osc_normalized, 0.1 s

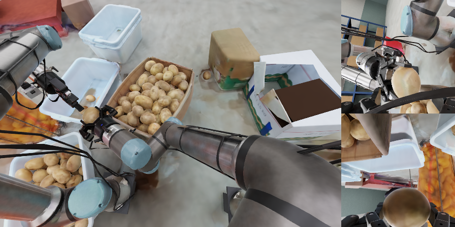R 277 377 458, 47 83 -31, -87 50 -1, 69. L 308 426 475, -48 -82 -30, -1 34 -94, 82. Camera 82 17 933, 44 8 -90, 11 -99 -4

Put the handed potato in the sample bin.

[0.000, 0.000, 0.000, 0.000, 0.000, 0.000, 0.36, -0.023, -0.029, -0.017, -0.001, -0.004, 0.000, -0.86]
